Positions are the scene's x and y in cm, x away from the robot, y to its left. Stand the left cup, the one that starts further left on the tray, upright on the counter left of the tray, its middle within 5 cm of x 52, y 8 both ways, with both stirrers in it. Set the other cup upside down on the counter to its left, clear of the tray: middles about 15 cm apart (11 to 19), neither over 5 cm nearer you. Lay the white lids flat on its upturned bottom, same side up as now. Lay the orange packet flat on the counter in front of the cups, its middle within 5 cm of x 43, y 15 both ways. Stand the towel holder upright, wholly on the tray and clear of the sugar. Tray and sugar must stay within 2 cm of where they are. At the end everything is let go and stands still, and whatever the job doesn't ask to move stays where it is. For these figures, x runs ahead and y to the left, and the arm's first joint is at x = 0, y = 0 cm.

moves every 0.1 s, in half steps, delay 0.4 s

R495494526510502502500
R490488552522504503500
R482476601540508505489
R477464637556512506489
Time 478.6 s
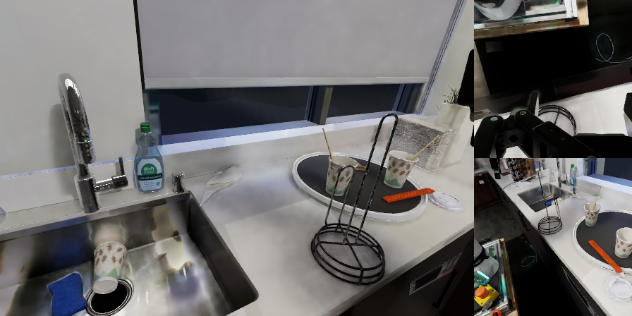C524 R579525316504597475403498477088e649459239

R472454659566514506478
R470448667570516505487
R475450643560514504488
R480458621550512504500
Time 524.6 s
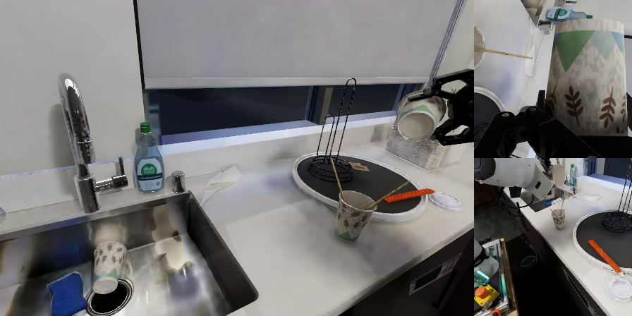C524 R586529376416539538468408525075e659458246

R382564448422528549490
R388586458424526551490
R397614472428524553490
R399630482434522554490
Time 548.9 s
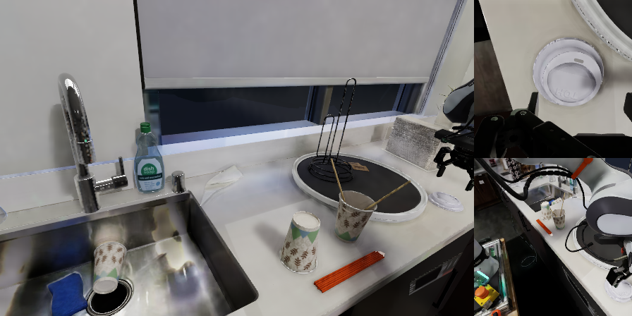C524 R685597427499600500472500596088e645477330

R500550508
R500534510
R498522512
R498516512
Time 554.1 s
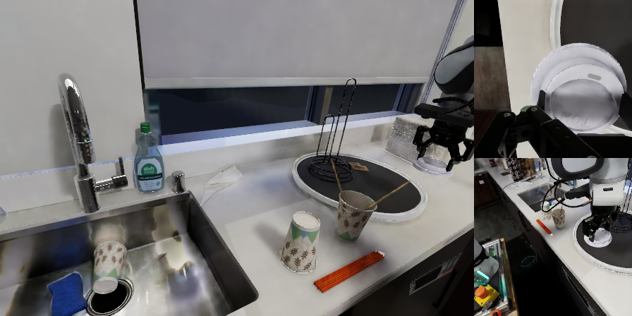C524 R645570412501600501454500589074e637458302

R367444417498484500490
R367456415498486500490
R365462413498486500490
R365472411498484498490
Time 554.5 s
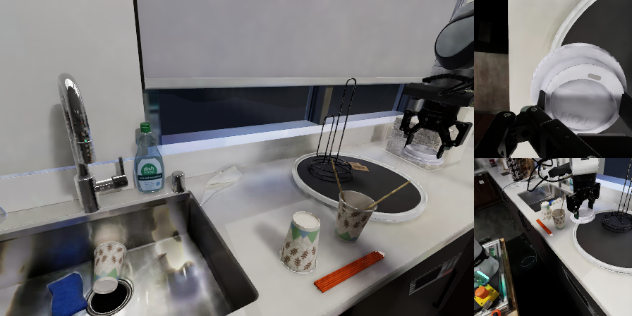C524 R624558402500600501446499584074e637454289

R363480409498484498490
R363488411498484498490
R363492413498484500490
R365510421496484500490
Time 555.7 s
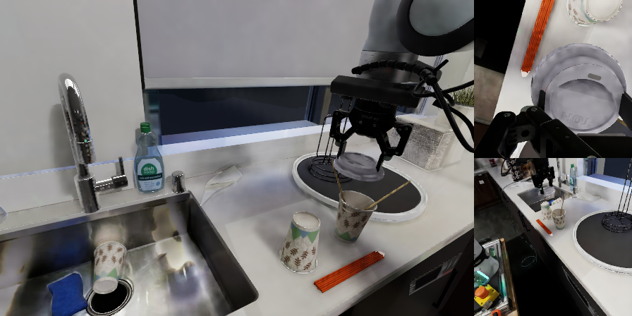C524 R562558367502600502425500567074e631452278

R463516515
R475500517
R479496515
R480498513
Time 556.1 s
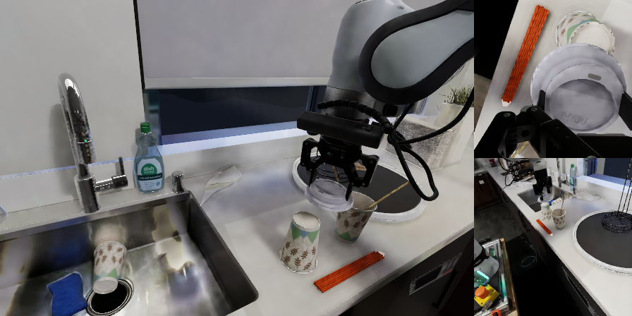C524 R552571364501600501422500563074e625454285

R482502511
R488504506
R492504502
hold
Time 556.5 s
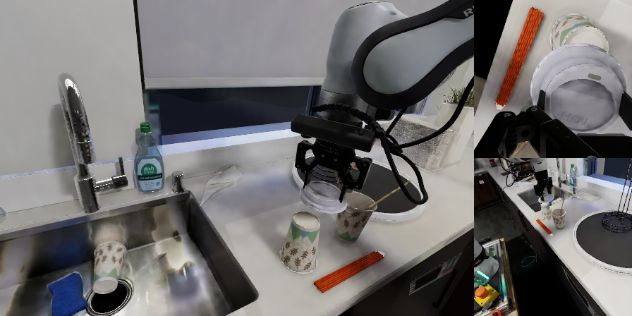C524 R550572365500600501422500563074e624454287

hold
R504498498
R506496496
R506496496
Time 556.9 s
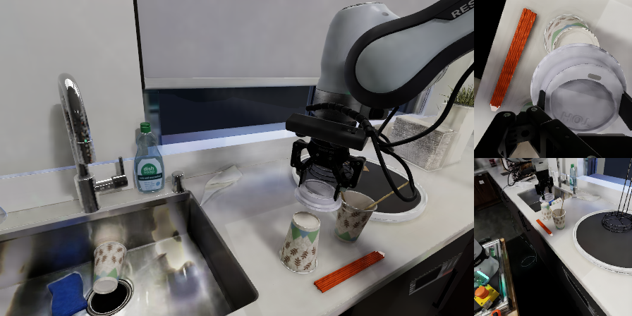C524 R547572366500600501422500563074e623455288

R506496496
R504496498
R504496498
R504496498
R504496498
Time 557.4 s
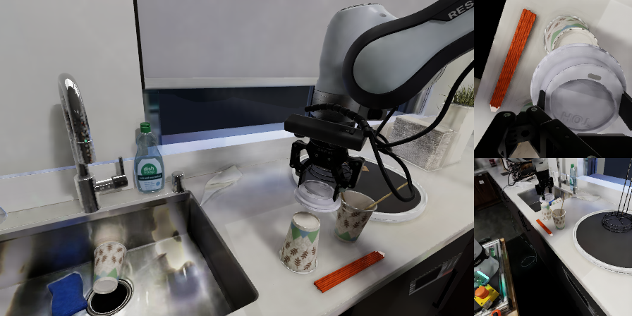C524 R547573366500600500422500563074e622455289

hold
hold
hold
hold
R502504498
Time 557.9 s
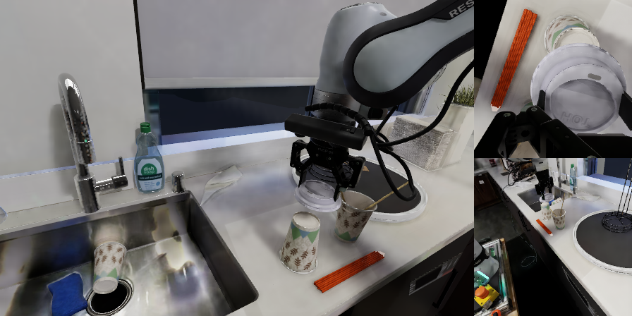C524 R548572366500600500422500563074e622455288

R502504498
R492510488
R481518477
R471528467
R463538461
R467544473
R474548487
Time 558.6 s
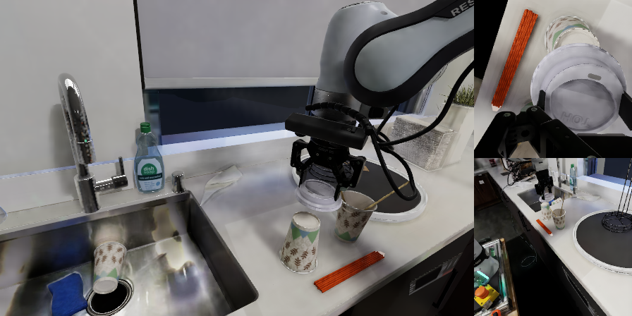C524 R547572365501600500422501563074e622455288

R482546499
R486542507
R486534507
R488528508
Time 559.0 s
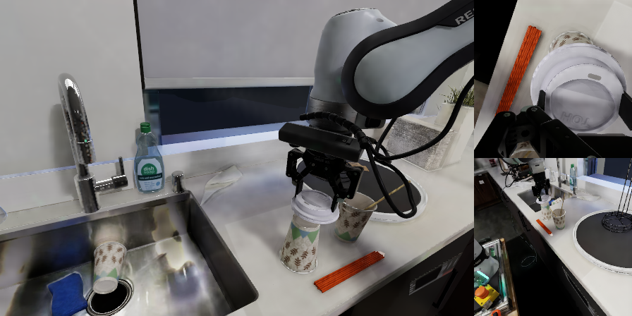C524 R544576359501600499422502563074e621455288

R488522506
R488518506
R488514506
R488512506
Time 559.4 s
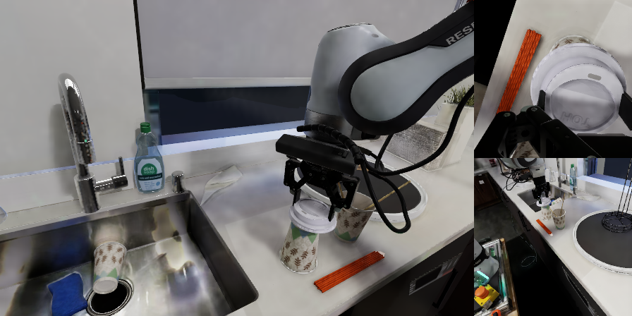C524 R544581359501600499422502563074e620456290

R488512506502498502514
R488510506502498502514
R490500506502500502514
R492486504502500502509
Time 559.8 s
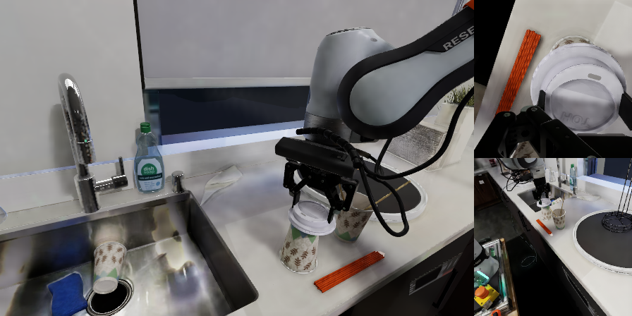C524 R544581359501600499422502563074e619456291

R496448504
R496412504
R498380502
R502362498
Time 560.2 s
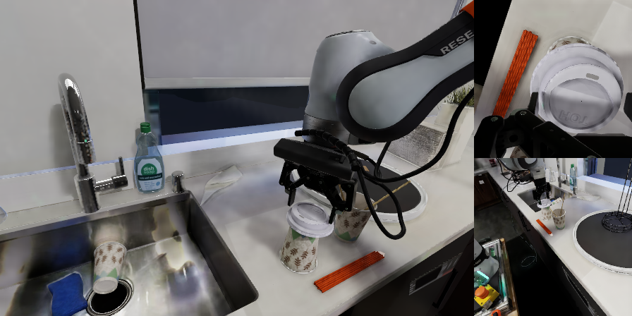C524 R543582359501600500422501563088e620456290

R502378492
R502400488
R501438486492498500500
R499466486492498500500
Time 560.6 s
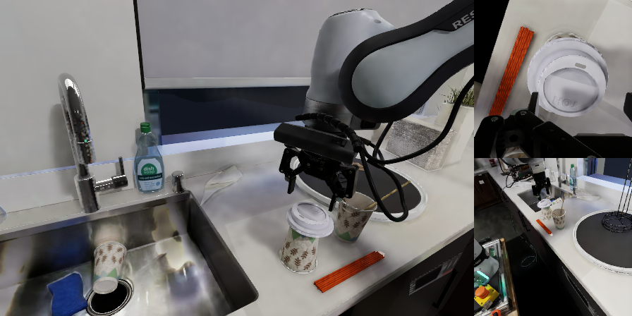C524 R542570361500600502422499563088e622455287

R498484488492498500500
R498490488492498500500
R498490490492498500500
R498490490492498500500
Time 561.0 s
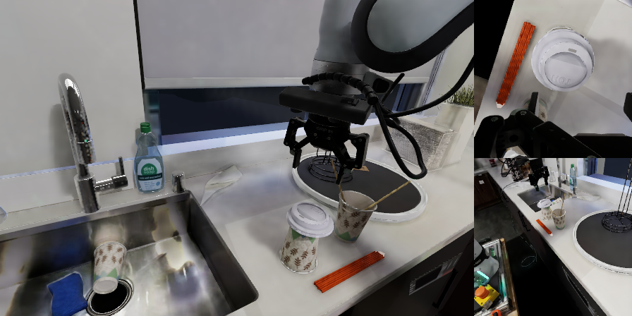C524 R543559361501600504423498563088e625453282

R496490492494498502500
R496492496
R498496500
hold
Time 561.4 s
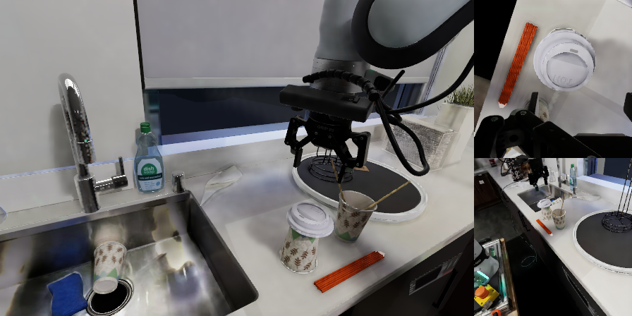C524 R543559360501600502423500564088e625453282

hold
hold
hold
hold
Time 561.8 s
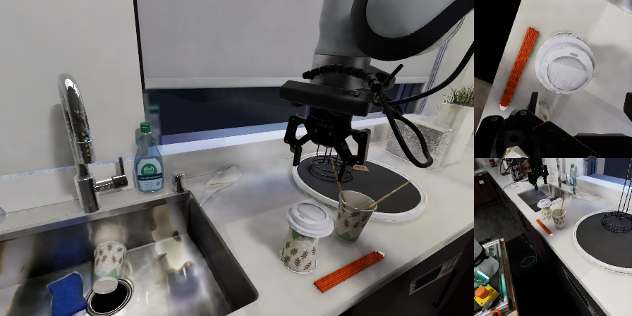C524 R542558360500600500422500563088e625453282

hold
hold
hold
hold
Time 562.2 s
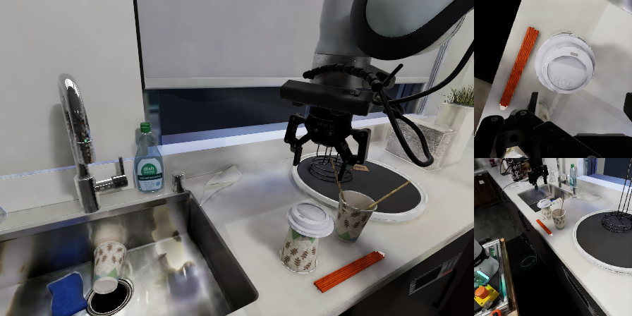C524 R542558360500600500422500563088e625453282

hold
hold
hold
hold
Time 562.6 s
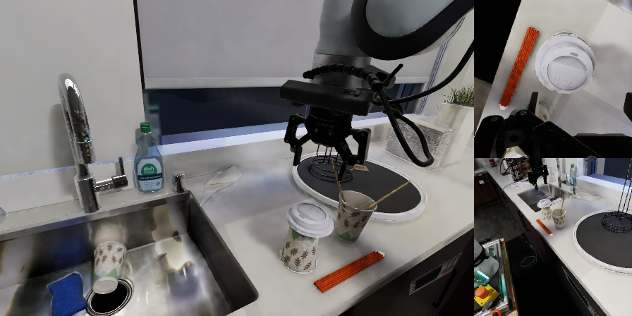C524 R542558360500600500422500563088e625453282

hold
hold
hold
hold
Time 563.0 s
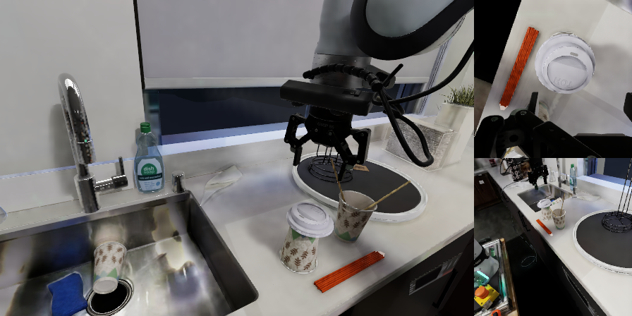C524 R542558360500600500422500563088e625453282

done
